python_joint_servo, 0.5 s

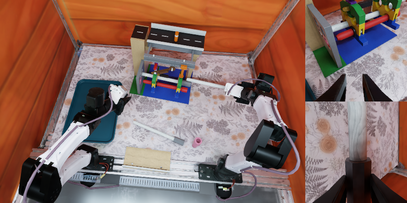R joints -17 88 59 -23 -19 -97, 400 -385 128, 65 12 -75, 76 -14 63, 28. L joints -14 53 27 -1 25 13, 285 160 170, 67 -61 -42, -67 -74 0, 22. Camera -135 19 940, 47 2 -88, 8 -100 2
right.servo_j([-0.298, 1.542, 1.037, -0.403, -0.323, -1.692])
right.gripper.move(0.028)
left.servo_j([-0.248, 0.918, 0.464, -0.023, 0.434, 0.219])
left.gripper.move(0.022)

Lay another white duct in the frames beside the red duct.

right.servo_j([-0.298, 1.485, 1.017, -0.351, -0.377, -1.722])
right.gripper.move(0.000)
